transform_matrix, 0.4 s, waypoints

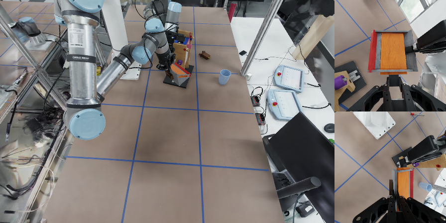R 380 -345 316, 21 21 -95, 69 66 30, 7. L 348 -236 289, -17 -53 -83, -62 -60 51, 30. Camera 414 -1141 1008, -3 58 -82, 100 6 0
right matrix: -0.696 0.687 0.210 0.380 0.718 0.663 0.212 -0.345 0.006 0.298 -0.954 0.316; gripper: 0.007
left matrix: 0.771 -0.615 -0.166 0.348 -0.595 -0.603 -0.531 -0.236 0.227 0.508 -0.831 0.289; gripper: 0.030

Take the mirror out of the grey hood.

right matrix: -0.695 0.687 0.211 0.380 0.719 0.663 0.211 -0.345 0.005 0.298 -0.954 0.316; gripper: 0.000
left matrix: 0.772 -0.613 -0.169 0.333 -0.596 -0.605 -0.528 -0.223 0.221 0.509 -0.832 0.287; gripper: 0.000
